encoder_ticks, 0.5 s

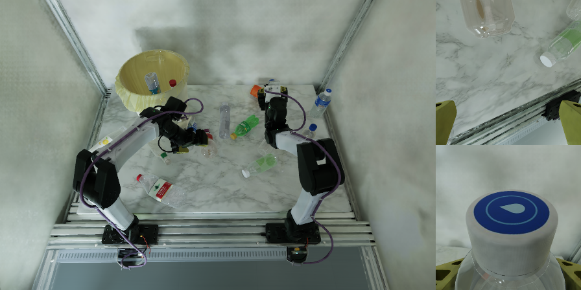R joints 15 102 56 43 20 -12, 517 -248 243, 99 -14 -5, -12 -96 24, 60. L joints -27 95 80 -56 26 -33, 290 63 172, 3 -53 -85, -1 -85 53, 81. Camera -168 -10 963, 51 -2 -86, -1 -100 1
2219,3204,2682,2537,2276,1915,60,1743,3134,2959,1415,2346,1675,81

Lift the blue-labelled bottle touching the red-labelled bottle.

2166,3308,2798,2424,2383,2038,20,1742,3098,2881,1505,2256,1713,82
